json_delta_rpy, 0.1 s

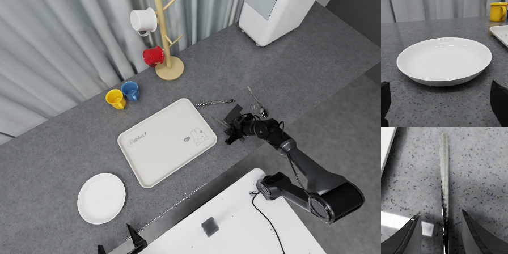R 283 -301 21, 47 12 -87, 25 -97 1, 36. L 182 290 56, 99 0 -16, -2 -99 -12, 100. Camera 155 -4 760, 29 -20 -93, -56 -83 0

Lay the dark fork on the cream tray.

{"right": {"position": {"x": 0.1, "y": 0.4, "z": 0.5}, "rotation": {"roll": 0.1, "pitch": -0.1, "yaw": 0.0}}}
